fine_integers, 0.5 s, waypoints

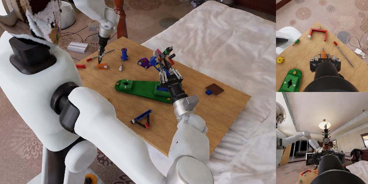R 405 -173 462, 40 84 36, 91 -41 -4, 20. L 464 347 159, -18 19 -96, 66 75 2, 31. Camera -198 -616 1003, 52 49 -70, 69 -72 0
40455,-17311,46155,-11906,-7168,-16957,2012,46385,34657,15910,-10245,-27090,-1691,3102

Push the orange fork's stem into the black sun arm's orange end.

40455,-17311,46155,-11895,-7173,-16947,0,45565,35382,11482,-10096,-27096,-1533,3152
